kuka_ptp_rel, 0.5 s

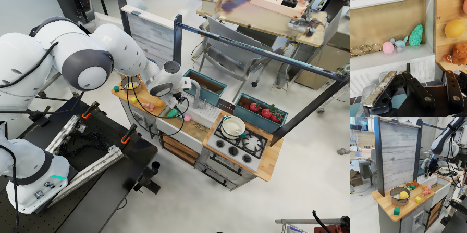R joints -19 56 6 -97 13 165 -21, 672 -159 83, 22 8 -97, 12 99 11, 54. Camera 134 -515 926, 44 29 -85, 56 -83 0

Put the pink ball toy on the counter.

PTP_REL {A1 -8.39, A2 4.70, A3 3.81, A4 3.38, A5 -2.13, A6 2.07, A7 -9.24}
GRIP(54.4)
